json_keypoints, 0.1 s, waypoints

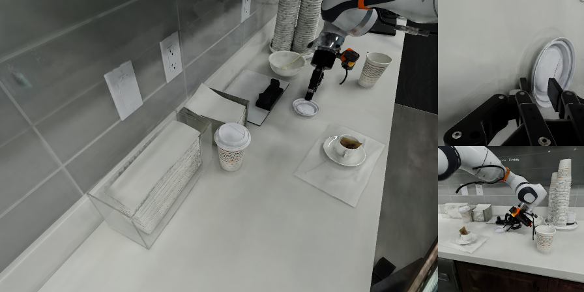R 631 -132 22, -24 61 -75, -25 71 66, 26. Camera 271 601 576, 51 -43 -74, -64 -77 1
{"arm": {"points": [660.1, -204.9, 112.7, 636.5, -148.3, 6.9, 625.1, -115.3, 37.3]}}

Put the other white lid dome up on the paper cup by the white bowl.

{"arm": {"points": [653.3, -199.4, 103.9, 628.8, -137.5, 3.0, 620.9, -117.4, 21.3]}}
